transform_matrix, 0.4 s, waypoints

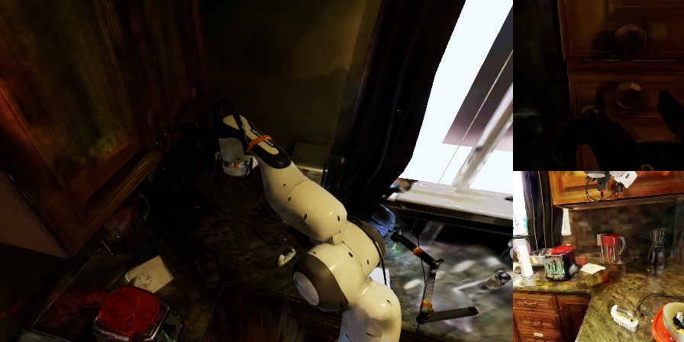R 778 208 584, 71 70 -7, 5 5 100, 55. Camera -63 316 1062, 70 -35 -62, -45 -89 0
matrix: -0.701 0.055 0.711 0.778 0.713 0.050 0.699 0.208 0.003 0.997 -0.074 0.584; gripper: 0.055

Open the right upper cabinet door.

matrix: -0.701 0.065 0.710 0.792 0.713 0.057 0.699 0.222 0.005 0.996 -0.086 0.583
